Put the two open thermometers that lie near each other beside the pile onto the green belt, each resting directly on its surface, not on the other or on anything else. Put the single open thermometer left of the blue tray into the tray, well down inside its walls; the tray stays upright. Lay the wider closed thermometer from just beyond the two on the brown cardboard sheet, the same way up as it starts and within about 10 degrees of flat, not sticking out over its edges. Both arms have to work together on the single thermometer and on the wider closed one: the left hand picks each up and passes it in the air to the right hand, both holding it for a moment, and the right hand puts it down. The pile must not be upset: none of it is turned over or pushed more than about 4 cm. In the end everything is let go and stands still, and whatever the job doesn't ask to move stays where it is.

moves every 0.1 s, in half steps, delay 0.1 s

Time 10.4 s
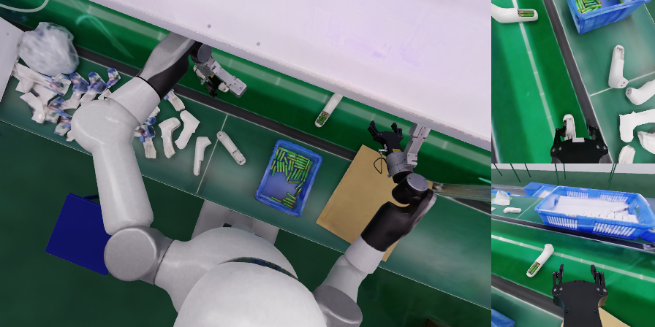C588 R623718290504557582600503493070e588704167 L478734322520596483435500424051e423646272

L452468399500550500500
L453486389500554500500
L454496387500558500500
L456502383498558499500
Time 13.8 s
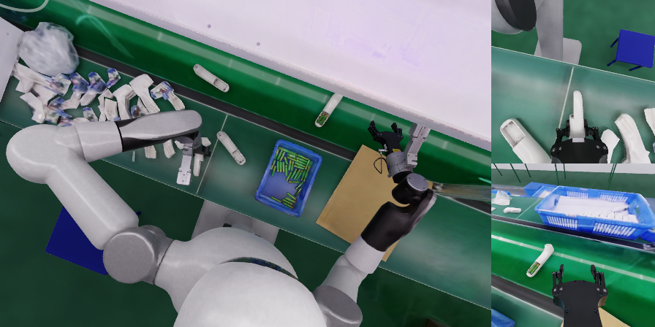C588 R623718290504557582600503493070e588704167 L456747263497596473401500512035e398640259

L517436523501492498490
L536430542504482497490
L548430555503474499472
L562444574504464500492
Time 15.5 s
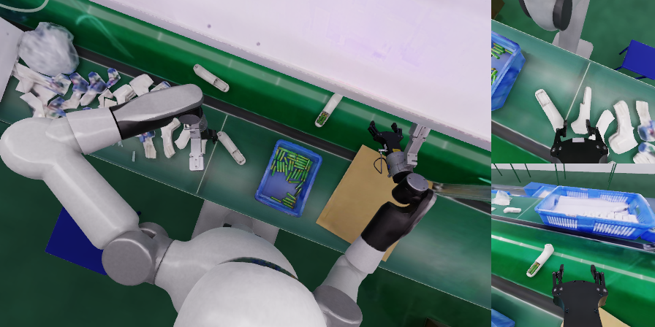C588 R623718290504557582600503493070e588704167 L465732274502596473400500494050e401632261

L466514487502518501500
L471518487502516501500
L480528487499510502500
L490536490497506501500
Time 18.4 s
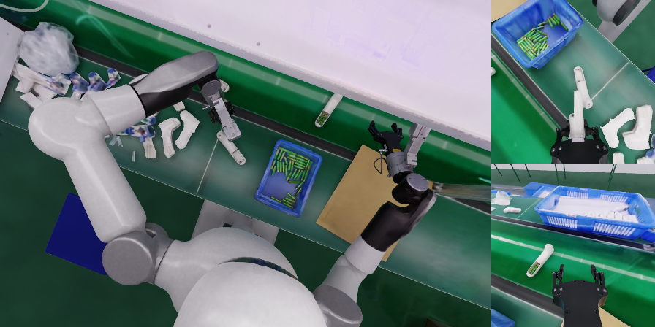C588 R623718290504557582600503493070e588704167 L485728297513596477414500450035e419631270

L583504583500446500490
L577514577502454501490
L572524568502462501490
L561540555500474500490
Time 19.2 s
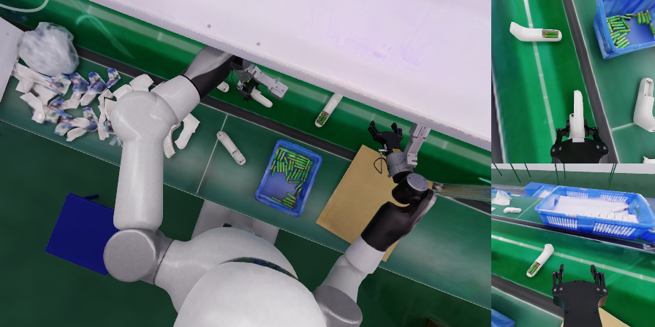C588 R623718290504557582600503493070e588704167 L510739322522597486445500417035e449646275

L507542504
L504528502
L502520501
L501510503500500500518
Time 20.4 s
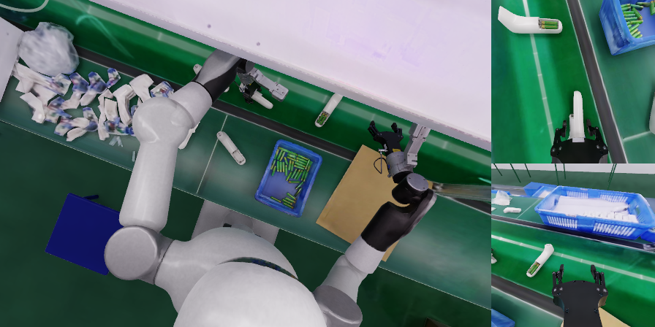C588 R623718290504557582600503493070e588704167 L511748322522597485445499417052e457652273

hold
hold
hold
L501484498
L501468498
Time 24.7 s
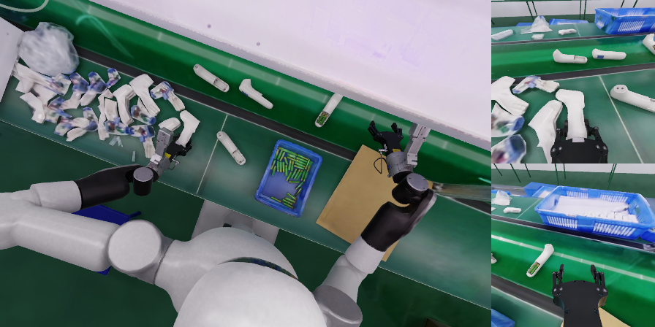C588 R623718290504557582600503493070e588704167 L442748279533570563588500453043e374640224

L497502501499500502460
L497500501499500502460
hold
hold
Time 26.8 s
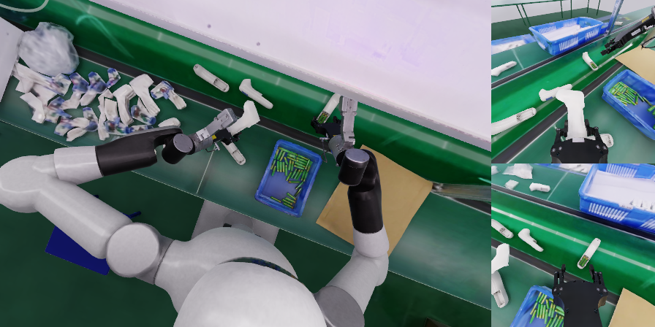C588 R566714294496578562600502504062e598692185 L496723286560572535551500414043e386646245

R385484524490488497500 L619482498504518497490e576542570
R408490523493492496500 L610484498504516497490e572542557
R425494517494494499500e486464556 L582492494499510497490
R443494513496494500500e497460544 L566490495499510497490
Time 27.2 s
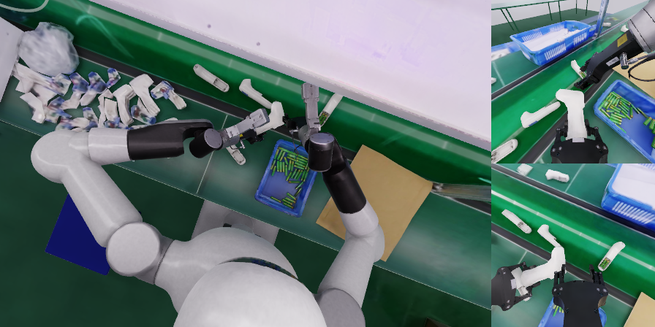C588 R544713297493583555599501511062e592688201 L518721285564571529541500409043e400653259

R476494510 L536492501
R491496504 L517492502
L504494502
L504494502
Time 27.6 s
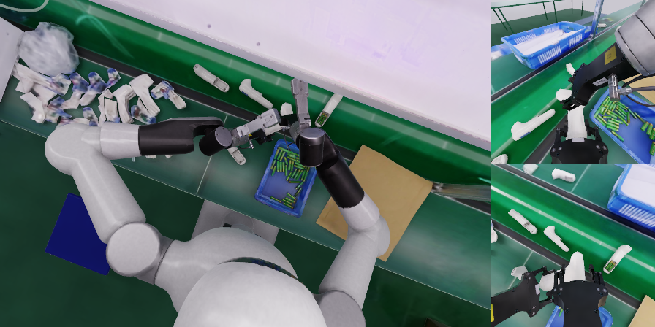C588 R539712298493584554599500513062e591683206 L523721285565571527538500408043e405654262

L504494500
L504494500
L504494502
L502496501
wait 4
R500508504
R499516511
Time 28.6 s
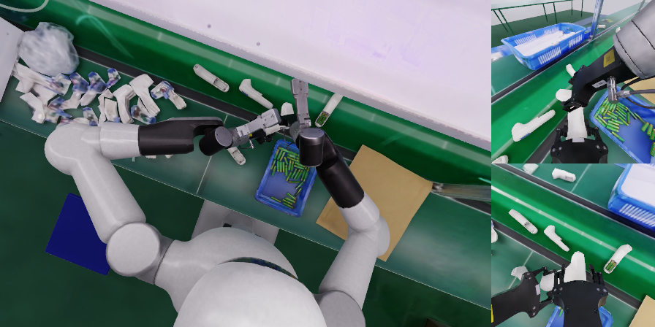C588 R539712299493584554599500513062e591683206 L524720285565571527538500408043e405654262

R499530515e508484506
R497538519e513476509
R510538524
R507538524
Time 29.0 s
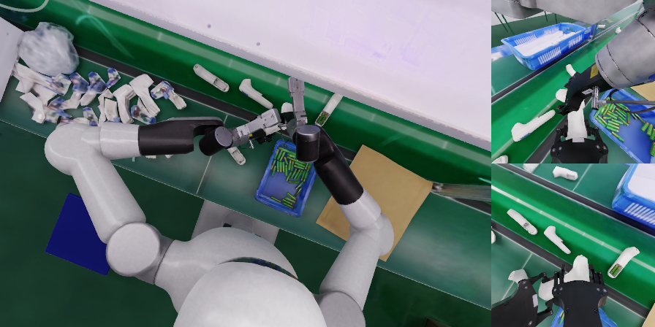C588 R537717301491584554599501514062e592681207 L524720285565571527538500408043e405654262

R502534517e505480512
R499528511497498501500e510474512
R510510507499500497460
R509502505499502497460
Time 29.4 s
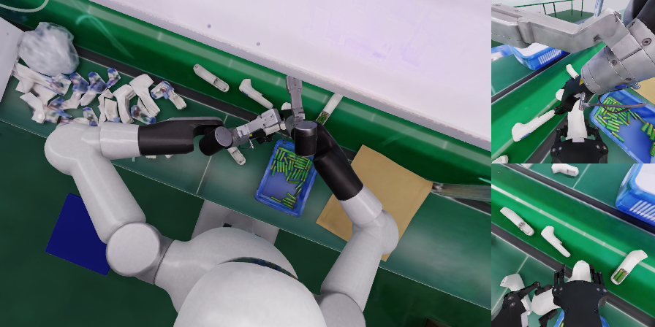C588 R537723305491584553599502514062e592679209 L524720285565571527538500408043e405654262

R502502501498500499460
R496500498500498500460
R496500498500498500460
R496500498500498500460
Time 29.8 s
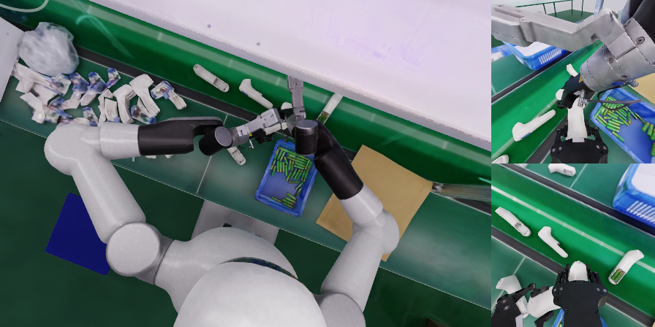C588 R539723306493584553599500513044e592678209 L524720285565571527538500408043e405654262

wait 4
L501500498500500500520
L501500498500500500520
L502500501500500500518
R510500503 L498502504500498500505
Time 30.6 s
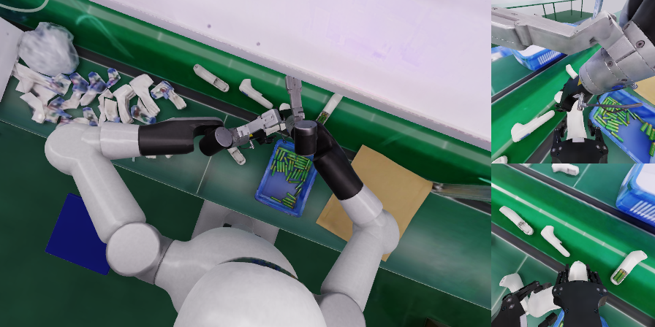C588 R537724305491585553599501515044e592678209 L524720285566571527538500407059e405654262

R510500503
R508500502
R505500503
R504500502 L488490496
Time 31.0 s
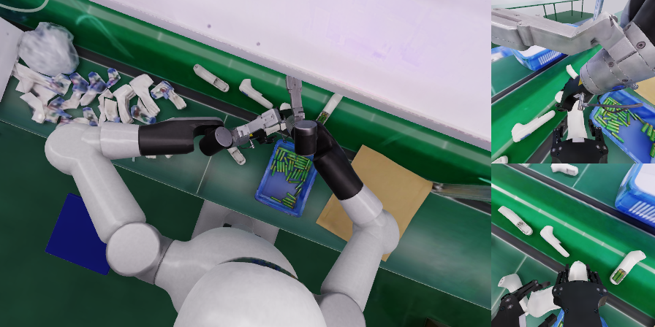C588 R537724305492585553599500515044e592678209 L524720285566570527538500408062e405654262

L480480491502500501500
R522498489 L462476491502510505492
R541498479500502500490e541478474 L453476491502520508492
R574500460500504500490e564472453 L437488498506532514494
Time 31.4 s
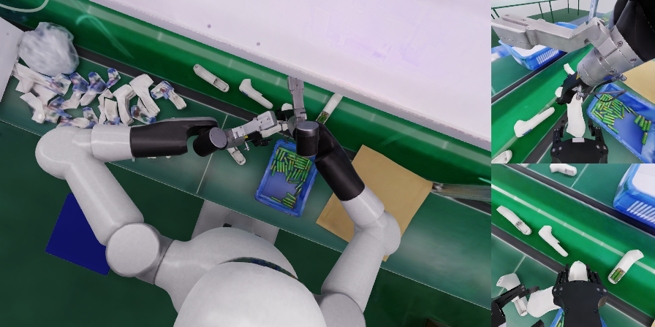C588 R540723304492584553599500514044e595677207 L519717283565572523533501406058e401651260

R596496452501504498490 L431502497506542519500
R617498442500506500490 L424516507507552524500
R624500435500506500490 L424526511508560527500
R630500431499506497490 L423530513508562527500
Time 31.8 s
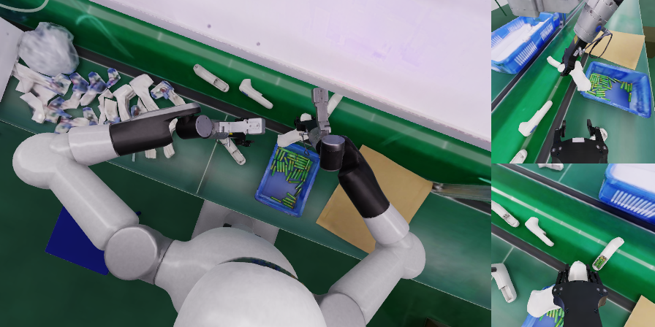C588 R559723294493584554599501512044e608672193 L505718281559581504497507400054e395645256

R628500430499506497490 L425532512510562528500
R625504428500506500490 L427532509510562528500e517492516
R625510424500506500490 L428530507507564529500e522496519
R622516420498506499490 L435528506506558526500
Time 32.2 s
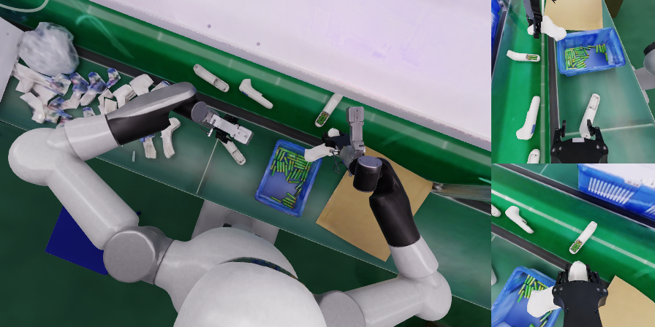C588 R580723283494584554600501509044e618666175 L491724282542590488455509411054e397641258

R618520416498506499490 L441528505506554523500
R616524415498508499490 L455520503505540516500
R616530410496508498490 L467514503504530514500
R614530409498506499490 L481508501502516508500
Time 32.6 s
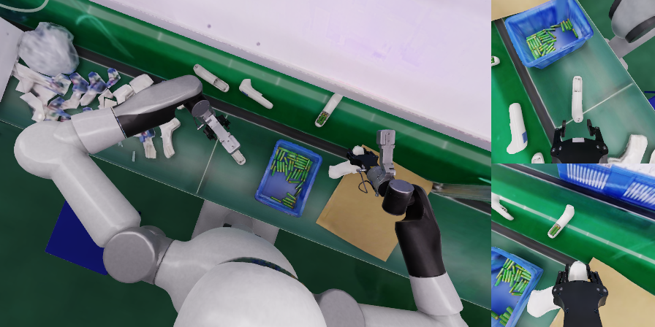C588 R605726265496583555600501506044e621653153 L478730283519596479423501436054e401640261

R614530409498506499490 L496502503
R610528414496506498490 Le507478504
R599526421496506498490 Le509474505
R576520439 L498498504
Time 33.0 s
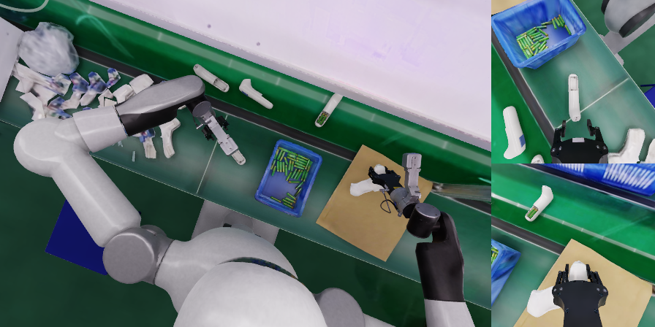C588 R626731249498584555600500503044e619643141 L477731282516596479420500440054e402638262

R557516453
R528510477
R510506490
hold
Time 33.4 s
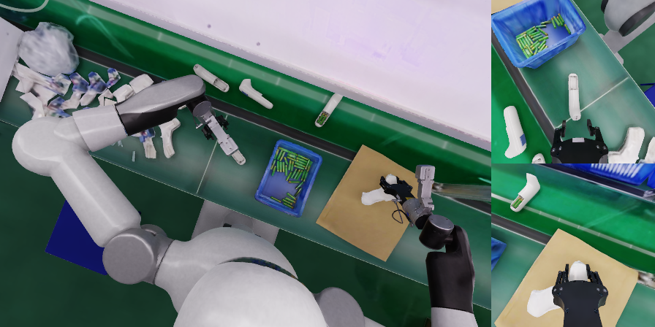C588 R636733242500584554600500501044e618640138 L477730283515597479420500440054e403637262

hold
hold
hold
hold
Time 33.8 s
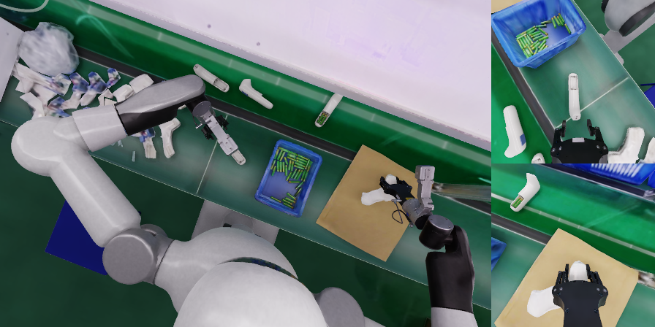C588 R636734242500584554600500501044e618640138 L477730283515597479420500440054e403637262

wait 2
R501512498 L505514496
R501522498 L509528491
R500538500 L508546486
R499546502 L508554486
R498544499 L504552488
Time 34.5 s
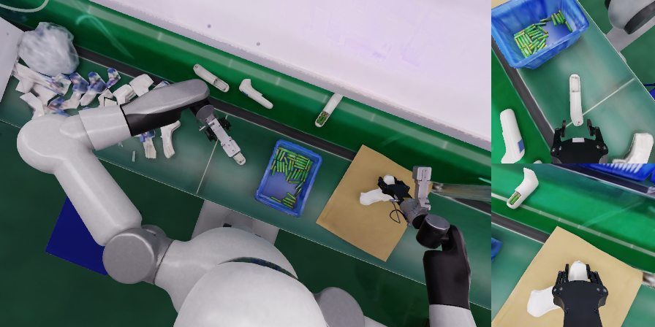C588 R636737242500584554600500501044e619641139 L479735282516597480420501440054e405638264

R498538499 L499546493
R499528502 L497536496
R499522502 L497526496
R499510502502502501518 L499514497498502499460
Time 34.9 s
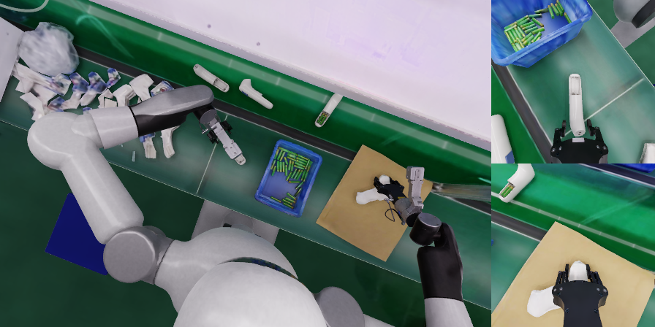C588 R636745241499584554600500501044e619644141 L480744281516597480420500440054e407641265

R500504500502502501518 L496508498498502499460
R500502500500500500516 L496504500500500500460
L496504498499498502466e504494502
L498504499499498502466e505494503
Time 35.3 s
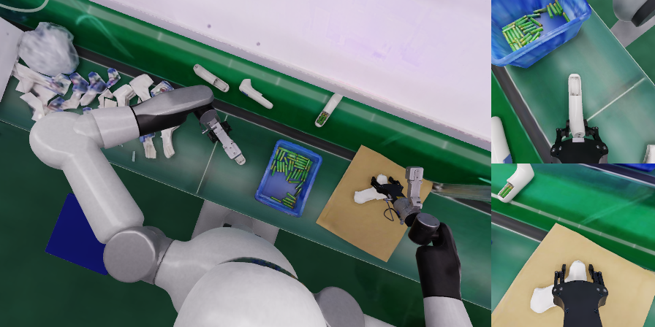C588 R636746242499584555600500501060e619645142 L480745281516596479420500440036e408642266

L498504499502500501466
hold
hold
hold
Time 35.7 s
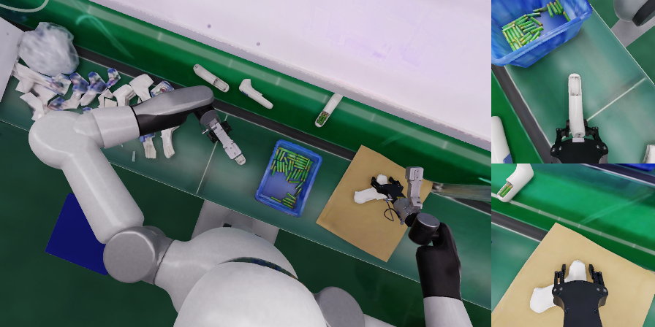C588 R636746241499584555600500501060e619644141 L480745281516597479420501440036e408641266

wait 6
R500484500 L497490501
R501468498 L499478502
R495444502502500501500 L504460505501502498490
R486430504501502503500 L510448507505504496490
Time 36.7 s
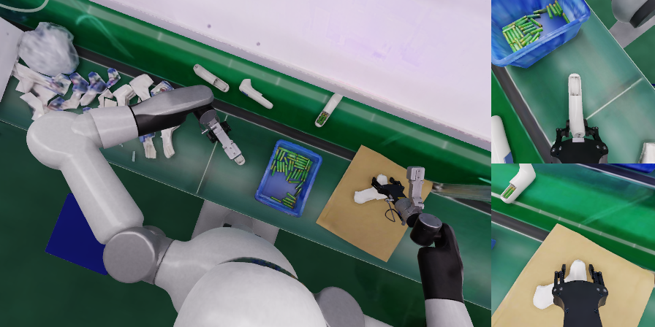C588 R635742241499584554600501501060e619643140 L479742280515597479420500441036e407640265

R461426518497502510500 L519440510513514489490
R441428530497502514500 L527438510518520483490
R415434545499500520500 L538438509525528475490
R397442552497502523500 L544442510531534471490
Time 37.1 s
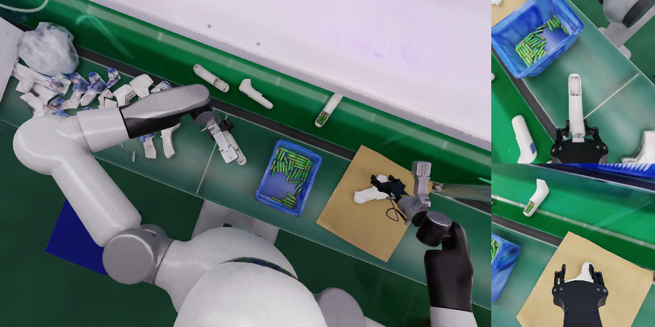C588 R626730244492585551600510499060e618641139 L483732282522597486414513451036e403636263

R385448558496500525500 L551448507531536471490
R381448561496500525500 L554450506529534472490
R378452557497496526495 L559456509525528475490
R376458554502492526495 L562460511523524478490
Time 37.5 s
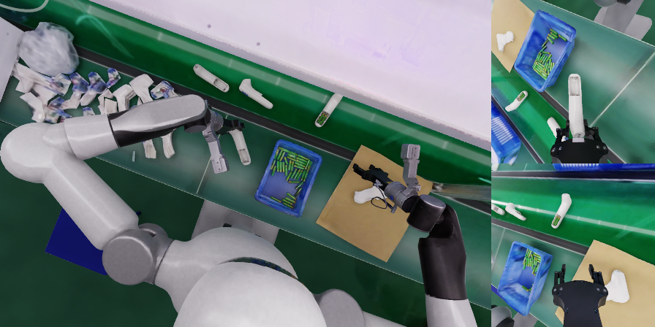C588 R603720254477585548596528496060e620646145 L494722284539592499410538479036e399635259

R373468546506488523500 L569466512518522483490
R369474541508486523500 L573468512515520485490
R367476537510484524500 L574470515516518486490
R367480536511482522500 L573472512516518486490
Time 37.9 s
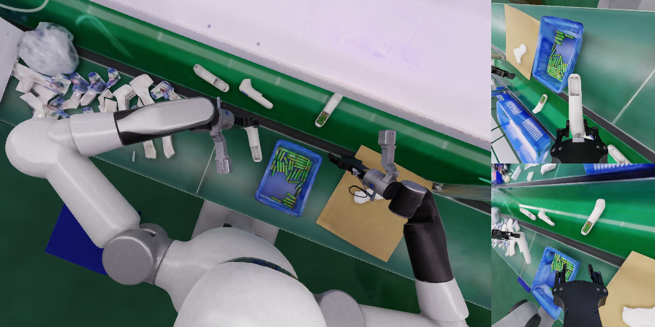C588 R577714263459578548590544505056e621653154 L507715287551586505414551499036e403634262

R367482533511480522500e490556552 L568476509514516487490
R361484530511480522500e486562556 L562478511511514488490e529512518
R370486526511482522500 L548482508507512490490e522512514
R382486525509484521500 L536488505506508494490
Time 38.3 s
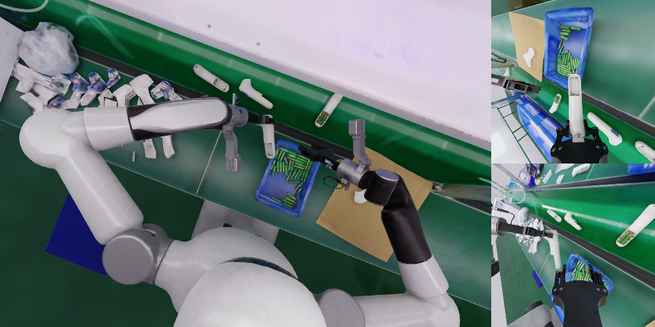C588 R551710270442566547580556520056e619663165 L520710289559581507419557514036e409635266

R410490520507488517500 L519494503
R431492515505490512500 L507496499
R467496507502496505500
R487498502
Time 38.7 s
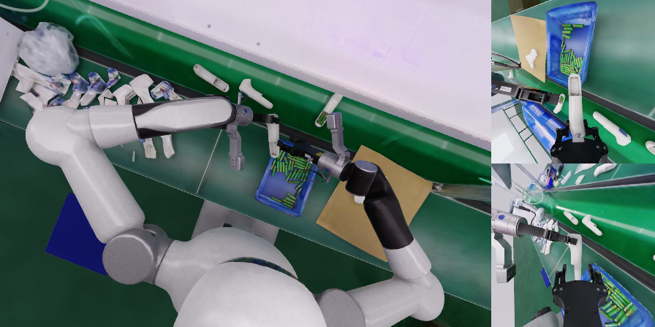C588 R535708274432558545573562529056e616670173 L523710290560580507421558517036e411635267

hold
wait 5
R495506504
R489512508
R479520514499498502500
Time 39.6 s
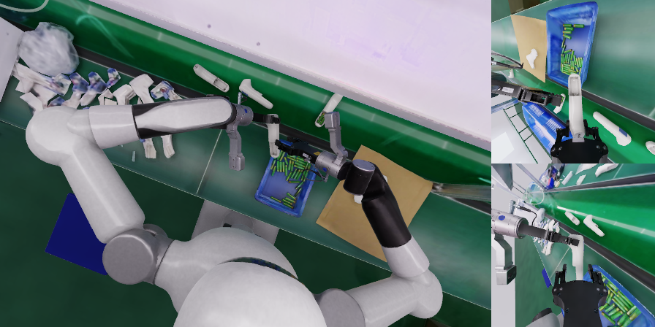C588 R533708274432558545572563529056e616671174 L524709290560580507421558517036e411635267

R472526519
R467528519
R467530519498498504500
R474524515
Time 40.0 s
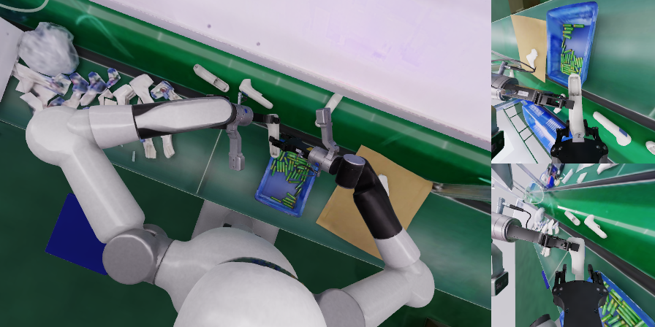C588 R529713278431557544572563530056e613674179 L524709290560580507421558517036e411635267

R478518511
R488510505499500502460
R496506500499500502460
R500502500500500500460
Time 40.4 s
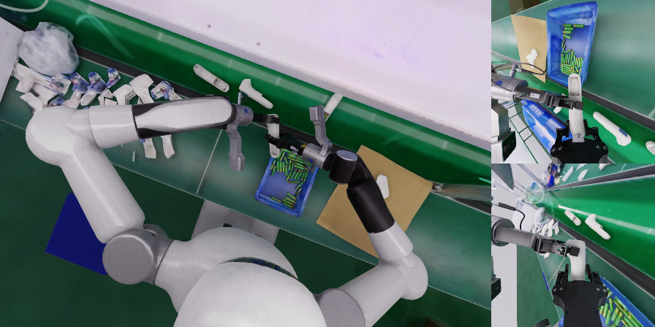C588 R525716280430557544571564530040e611677182 L523709290560580507421558517036e411635267

R498500499500500500466
R498500499500500500466
R500500500500500500466
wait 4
L500500500500500500524
L500500500500500500524
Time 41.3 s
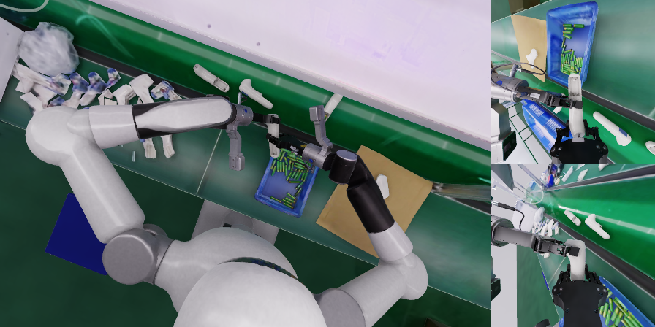C588 R525716280430557544571564529035e611677182 L523709290560580507421559517036e411635267

L500500500500500500521
L500500500500500500506
hold
hold
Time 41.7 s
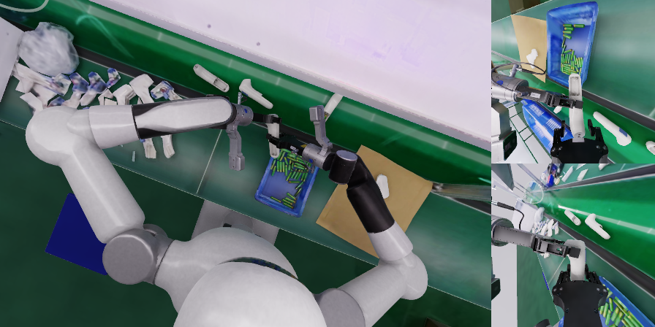C588 R525716280430557544571564529035e611677182 L524709290560580507421559517058e410635267

hold
L491490500
L480478499
R508502489496502495490 L459468505
R519504476493504492490 L443464508
R537506461487506486490 L431468515
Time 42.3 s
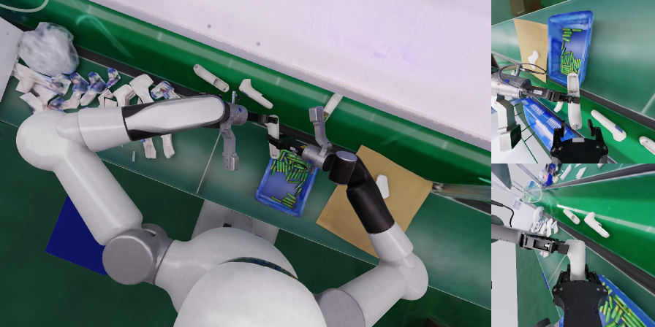C588 R526717278432559543572564528035e611676181 L518705289560580506421559517058e406634264

R549508451483510482490 L427474518
R553508440479512480490 L435488520
R553510431477512479490 L448498517
R545516424478510481490 L472500510
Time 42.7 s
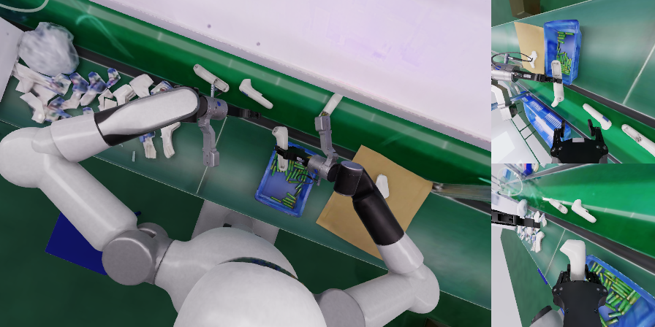C588 R535719268443572538581557513035e615671175 L505701292560579507421559517058e396634257

R534520420479510484490 L490500506
R523532428482512488490
R512540436483514489490
R504554450487516491490
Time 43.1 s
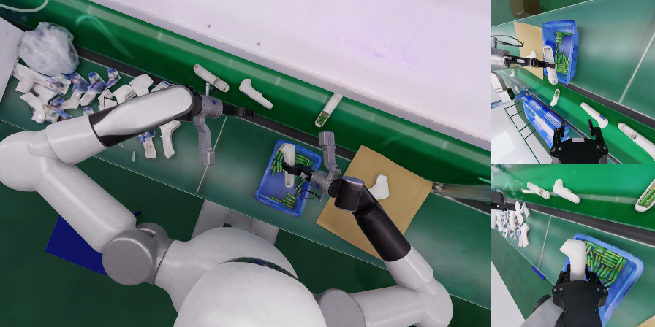C588 R541724253454583532587549499035e618666168 L503701293560579507421559517058e394634255

R499560463491518491490
R500564475495516493490
R495560484496510495490e487534491
R494548490496506498490e488530493
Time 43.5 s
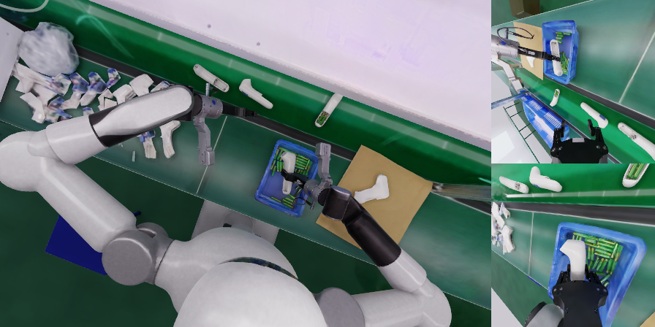C588 R542735248463587533589543487035e618669165 L503701293560579507421559517058e394634255

R496538495
R499526497
R497522496
R498512499499500502517
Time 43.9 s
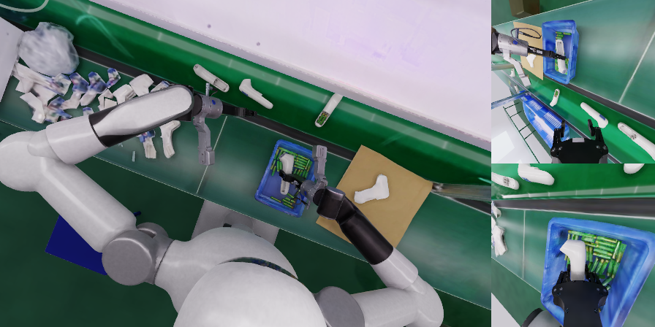C588 R541742247464588533589542485035e616672165 L503701293560579507421559517058e394634255

R498504499499500502517
R499502497500500500515
R499502497
hold
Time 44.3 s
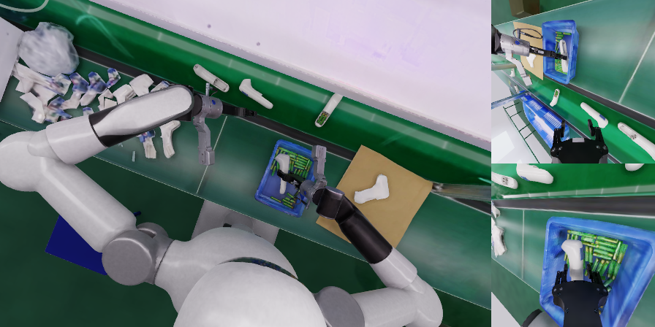C588 R541743247464587533589543485050e616673165 L503701293560579507421559517058e394634255

hold
hold
R501484498
R504468497
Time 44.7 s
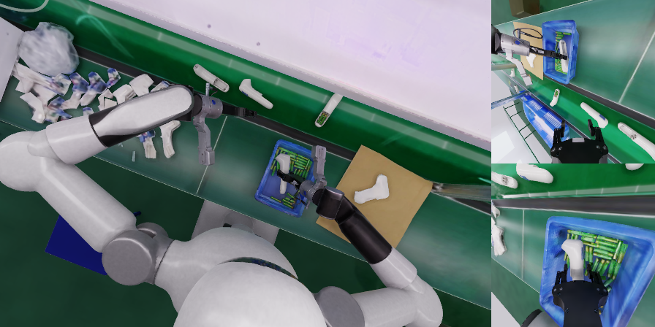C588 R541743246464587532589543485050e616673165 L503701293560579507421559517058e394634255

R513442505
R519426510
R526418523
R530418529
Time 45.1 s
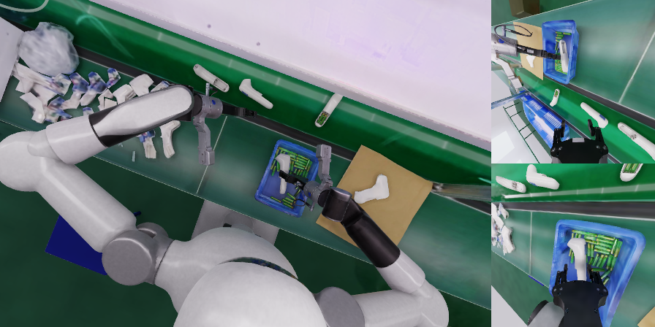C588 R542732246463587531589543484050e618669165 L503701293560579507421559517058e394634255

R528432533
R525448534
R515474522
R505490512
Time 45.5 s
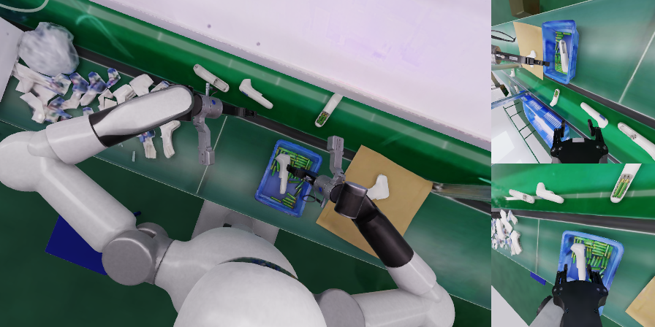C588 R547720252464587532589543484050e619665167 L503701293560579507421559517058e394634255

hold
hold
hold
hold
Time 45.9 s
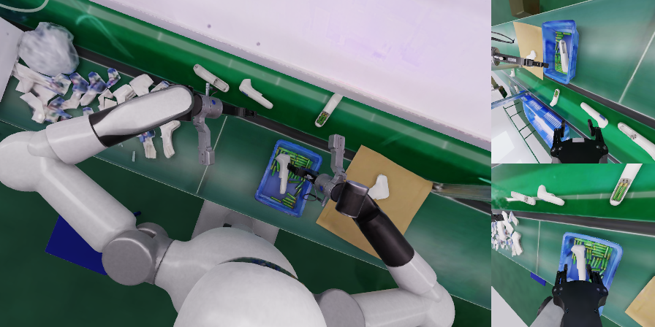C588 R547720252464587532589543484050e619665167 L503701293560579507421559517058e394634255

hold
hold
hold
hold
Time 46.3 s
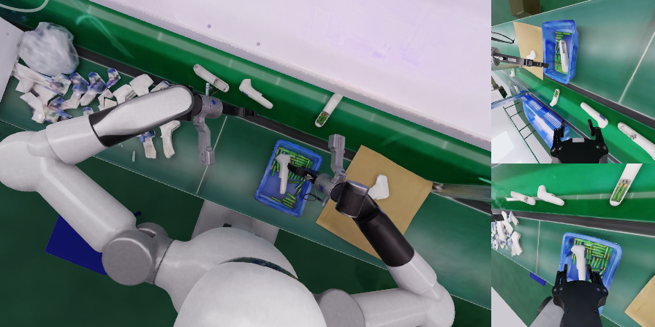C588 R547720252464587532589543484050e619665167 L503701293560579507421559517058e394634255

hold
hold
hold
hold
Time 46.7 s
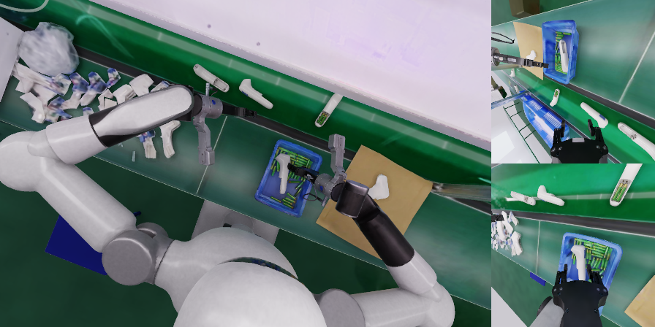C588 R547720252464587533589543484050e619665167 L503701293560579507421559517058e394634255

done
